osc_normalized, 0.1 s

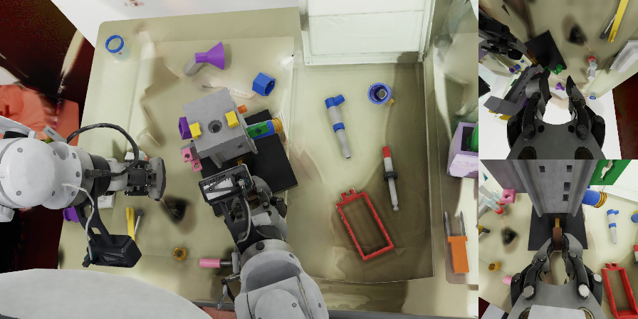R 321 -12 63, 78 36 -50, 42 -91 -1, 17. L 308 122 147, 26 -27 -93, 1 96 -27, 27. Camera 105 -205 847, 31 25 -92, 11 -97 -23

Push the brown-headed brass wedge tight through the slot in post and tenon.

[0.020, 0.011, 0.000, 0.000, 0.000, 0.000, 1.00, 0.000, 0.000, 0.000, 0.000, 0.000, 0.000, 0.55]
